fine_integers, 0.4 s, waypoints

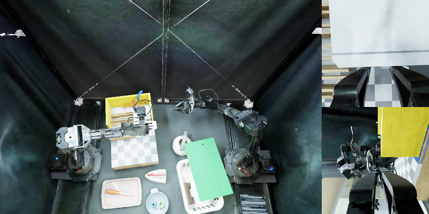R 279 -55 219, -17 99 1, 2 2 -100, 0. L 198 120 142, 46 8 -89, 17 -99 -1, 28. Camera -218 11 1244, 44 0 -90, 2 -100 0
27867,-5535,21873,-15530,-1507,1101,0,19799,11975,14165,-29973,-2490,-7355,2778

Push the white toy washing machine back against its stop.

27881,-5464,21799,-15553,-1579,1101,0,18495,11638,15912,-29826,-2975,-7741,2778
